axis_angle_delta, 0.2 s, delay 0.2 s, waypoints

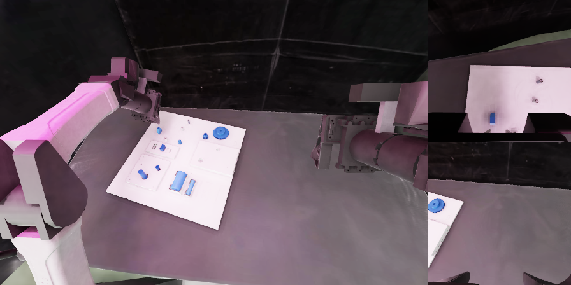R 330 -247 215, 73 1 -69, 1 -100 0, 74. L 537 239 89, 56 -13 -82, -23 -97 -1, 19. Camera 117 -6 566, 57 5 -82, 4 -100 -3

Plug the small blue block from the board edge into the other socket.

right position: 0.0 0.0 0.0; rotation: -0.14 0.99 -0.10 0.1
left position: 0.8 0.8 -3.6; rotation: 0.08 0.98 0.17 4.5; gripper: 2.0
